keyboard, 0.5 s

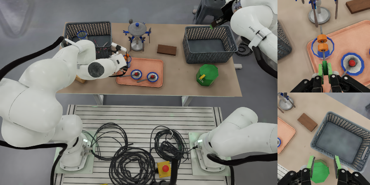R 401 701 740, -22 90 39, 87 0 49, 40. L -98 943 661, 25 76 61, 93 0 -38, 9. Camera 1047, 1 89 45, 100 -1 0

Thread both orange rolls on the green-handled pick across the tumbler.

R> x1 L> a1 f17 s1 x9
